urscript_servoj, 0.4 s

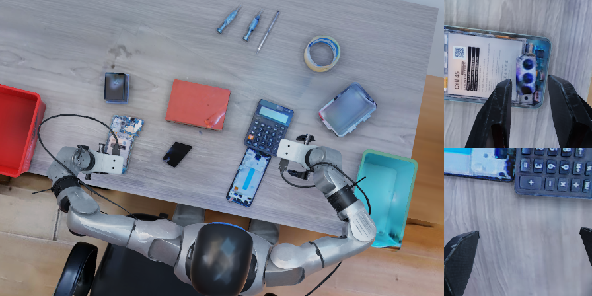R joints -58 -67 58 -11 26 39 57, 268 -143 75, 3 34 -94, 100 -9 0, 81. L joints -39 100 -86 33 -35 -47 -56, 147 347 43, 1 -35 -94, -100 -7 2, 25. Camera 177 39 1498, 5 1 -100, 20 -98 0
servoj([-1.0100, -1.1637, 1.0191, -0.1956, 0.4569, 0.6860, 0.9906]) # right
rq_move(4) # right
servoj([-0.6767, 1.7466, -1.5086, 0.5718, -0.6136, -0.8260, -0.9834]) # left
rq_move(176) # left

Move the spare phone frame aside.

servoj([-1.0903, -1.0714, 1.1883, -0.2855, 0.1411, 0.3380, 1.1366]) # right
rq_move(1) # right
servoj([-0.6769, 1.7466, -1.5064, 0.5736, -0.6146, -0.8260, -0.9870]) # left
